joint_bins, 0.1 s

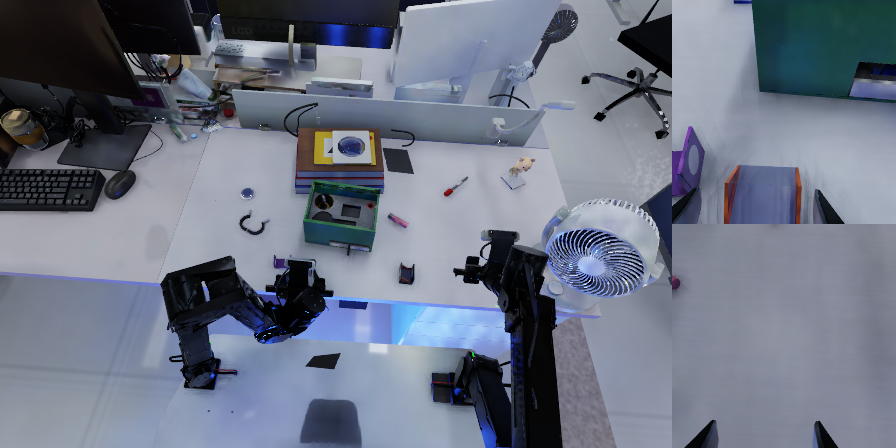R joints -13 42 37 -37 -9 -7, 252 -330 157, 71 -1 -71, -2 -100 0, 44. L joints -62 101 22 40 -53 -32, 263 96 23, 90 -2 -43, -3 -100 -1, 53. Camera -137 9 932, 52 1 -85, 5 -100 2

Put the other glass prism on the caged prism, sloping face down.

128 128 128 128 128 128 127 129 132 128 132 129 129 156
